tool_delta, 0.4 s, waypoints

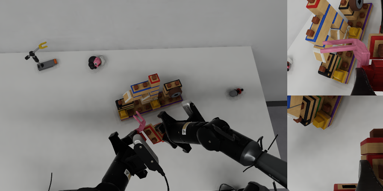R 59 715 212, -51 82 25, 58 55 -61, 31. L -14 658 173, 30 57 76, 56 54 -63, 37. Camera 853, 0 90 43, 100 -1 0

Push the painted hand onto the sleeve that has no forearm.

R500495501501500501489 L504505509501501501489
